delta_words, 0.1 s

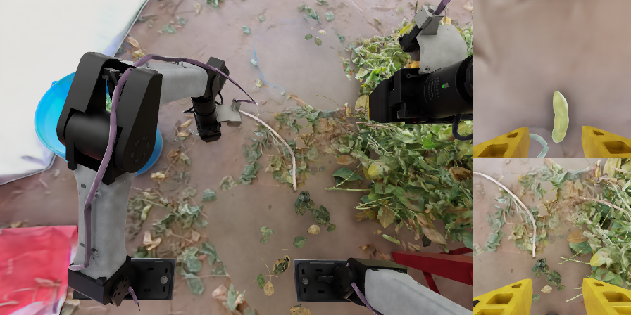R 249 305 200, -1 93 36, 100 1 3, 37. L -82 621 325, -1 100 0, 24 0 -97, 37. Camera 648, 0 93 35, 100 0 0

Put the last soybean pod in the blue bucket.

R right 0 open 1 L right 6 down 8 near 2 cw 1 open 1
